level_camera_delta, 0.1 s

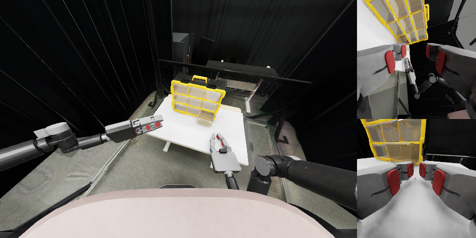R 281 643 407, 0 9 100, 100 0 0, 23. L -103 453 380, 89 9 44, 21 -95 -24, 61. Base. Camera 681, 0 75 66, 100 0 0

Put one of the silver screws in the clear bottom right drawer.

R500502503500500500501 L500500500500500500499 B500500500
